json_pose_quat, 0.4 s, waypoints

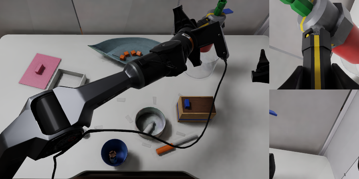R 326 -390 302, 96 -19 -19, -12 -93 34, 91. L 445 -196 254, 80 -42 -43, -59 -42 -69, 28. Camera 0 -28 706, 48 0 -88, 1 -100 0
{"right": {"position": [0.326, -0.390, 0.302], "rotation": [0.172, 0.769, 0.063, 0.613], "gripper": 0.091}, "left": {"position": [0.445, -0.196, 0.254], "rotation": [0.101, -0.658, 0.531, -0.524], "gripper": 0.028}}

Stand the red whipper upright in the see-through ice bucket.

{"right": {"gripper": 0.092}, "left": {"position": [0.430, -0.199, 0.197], "rotation": [0.109, -0.675, 0.501, -0.530], "gripper": 0.017}}
